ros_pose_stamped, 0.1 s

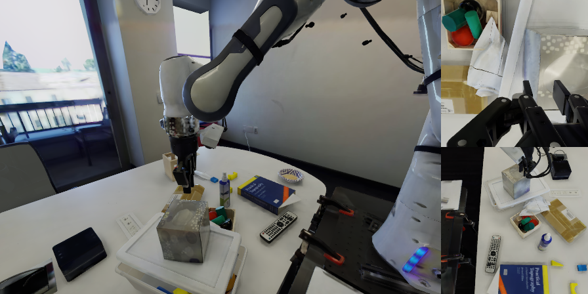R 517 239 295, 0 -1 -100, -53 85 0, 30. Camera 148 523 591, 60 -71 -36, -77 -64 -2
pose: {position: {x: 0.5172, y: 0.2393, z: 0.2946}, orientation: {x: 0.277, y: -0.961, z: 0.002, w: 0.002}}
gripper: {position: 0.0304}

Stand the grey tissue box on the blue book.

pose: {position: {x: 0.5171, y: 0.2410, z: 0.2951}, orientation: {x: 0.279, y: -0.960, z: -0.001, w: -0.002}}
gripper: {position: 0.0302}
